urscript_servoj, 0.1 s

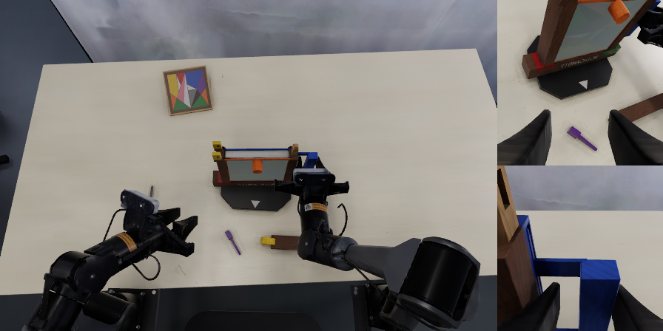R joints 59 96 -28 74 -58 -28, 313 -137 148, 94 -5 -34, -6 -100 0, 36. L joints -18 42 -28 -34 40 17, 172 140 220, 53 -56 -64, -47 -82 33, 39. Camera 7 6 907, 37 0 -93, -3 -100 -1
servoj([1.0328, 1.6735, -0.4943, 1.2916, -1.0178, -0.4842]) # right
rq_move(164) # right
servoj([-0.3089, 0.7250, -0.4933, -0.5951, 0.6966, 0.3008]) # left
rq_move(155) # left

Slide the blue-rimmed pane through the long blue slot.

servoj([1.0551, 1.6463, -0.4847, 1.3318, -1.0314, -0.5065]) # right
rq_move(162) # right
rq_move(153) # left
